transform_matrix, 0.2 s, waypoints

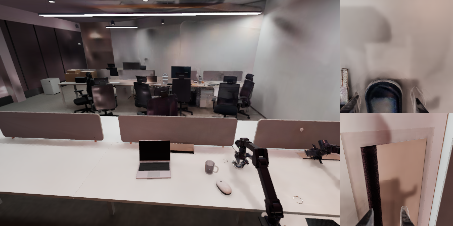R 639 -358 37, 61 -1 -79, 79 -1 61, 25. L 483 338 22, -1 -5 -100, -96 -29 3, 51. Camera -681 869 976, 92 7 -38, 8 -100 0
right matrix: 0.011 0.792 0.610 0.639 1.000 -0.008 -0.007 -0.358 -0.001 0.610 -0.792 0.037; gripper: 0.025
left matrix: 0.288 -0.957 -0.011 0.483 -0.956 -0.287 -0.054 0.338 0.049 0.026 -0.998 0.022; gripper: 0.051

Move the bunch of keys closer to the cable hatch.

right matrix: 0.013 0.791 0.612 0.639 1.000 -0.007 -0.011 -0.358 -0.004 0.612 -0.791 0.037; gripper: 0.024
left matrix: 0.295 -0.955 -0.009 0.483 -0.954 -0.294 -0.054 0.339 0.049 0.025 -0.998 0.014
